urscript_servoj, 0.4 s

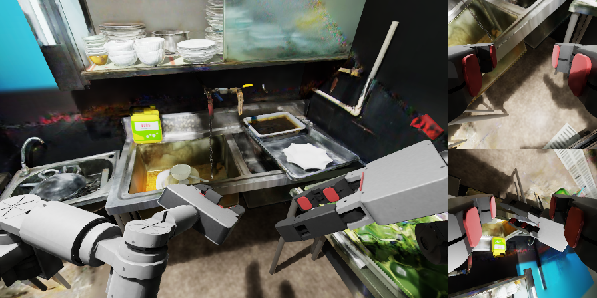R joints 166 -79 76 115 85 -124 35, 455 -166 450, 24 62 -75, -80 57 21, 106. L joints 13 95 3 -104 -29 92 -72, 626 11 300, 70 -23 -67, -51 -82 -26, 106. Torso joints 570. Base. Head 0 35. Camera 131 0 876, 81 1 -58, 1 -100 0
servoj([2.8917, -1.3858, 1.3295, 2.0025, 1.4841, -2.1701, 0.6055]) # right
rq_move(0) # right
servoj([0.2325, 1.6561, 0.0577, -1.8141, -0.5020, 1.6032, -1.2588]) # left
rq_move(0) # left
set_torso([0.570])
set_base([0.000, 0.000, 0.0000])
set_head([0.0004, 0.6168])

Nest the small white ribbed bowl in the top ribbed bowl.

set_base([0.019, -0.006, 0.0192])
